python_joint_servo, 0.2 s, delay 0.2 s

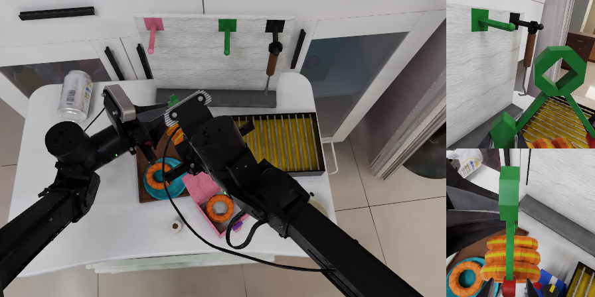R joints 46 108 107 -32 8 7, 415 67 193, 65 44 -62, 56 -83 0, 23. L joints -7 102 63 49 48 -7, 471 115 182, 56 -83 1, -82 -55 16, 18. Camera 158 12 761, 38 0 -93, 1 -100 0
right.servo_j([0.809, 1.892, 1.866, -0.555, 0.141, 0.124])
right.gripper.move(0.023)
left.servo_j([-0.127, 1.781, 1.098, 0.847, 0.840, -0.124])
left.gripper.move(0.018)

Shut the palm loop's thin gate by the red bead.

right.servo_j([0.819, 1.809, 1.820, -0.593, 0.149, 0.130])
right.gripper.move(0.024)
left.gripper.move(0.000)
